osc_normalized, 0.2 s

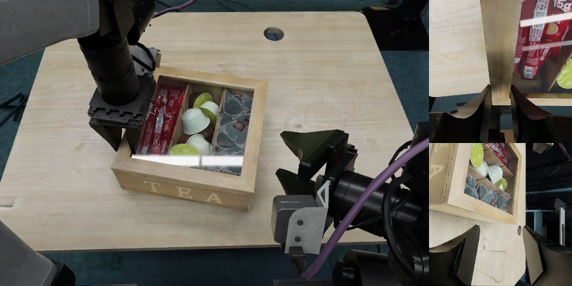R 173 -114 159, 56 76 -34, 53 -1 85, 56. L 244 126 90, -1 0 -100, -20 -98 0, 24. Camera -44 -5 557, 52 -3 -85, -3 -100 1

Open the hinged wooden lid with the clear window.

[0.000, 0.000, 0.000, 0.000, 0.000, 0.000, -0.28, -0.011, 0.012, 0.045, 0.014, 0.000, 0.000, 0.77]
